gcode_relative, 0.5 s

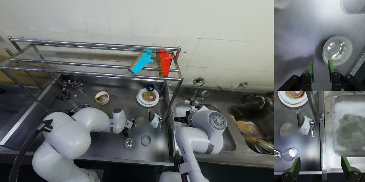R 348 -351 398, 48 1 -88, 1 -100 0, 87. L 343 59 44, -17 -16 -97, -84 -49 23, 34. Camera -40 -49 1096, 67 3 -74, 6 -100 2

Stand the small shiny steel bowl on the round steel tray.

T1 G91 G1 X0.0 Y0.0 Z0.0 A0.0 B0.0 C0.0 S87.6
T2 G91 G1 X-0.4 Y-3.1 Z-0.6 A-0.2 B0.1 C-0.6 S33.9
